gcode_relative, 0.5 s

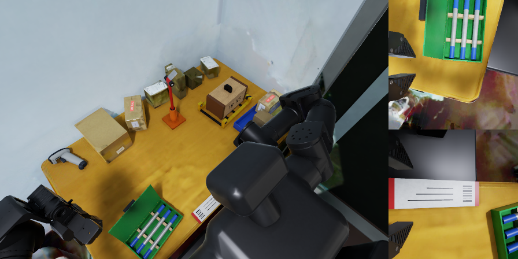R 171 -111 37, 1 38 -92, 100 -1 1, 84. L 335 350 220, -8 -2 -100, -25 97 0, 27. Camera 21 188 1002, 41 -38 -83, -68 -73 0

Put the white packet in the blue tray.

T1 G91 G1 X0.2 Y-0.3 Z-15.4 A0.0 B0.0 C0.0 S84.9
T2 G91 G1 X0.0 Y0.0 Z0.0 A0.0 B0.0 C0.0 S26.7
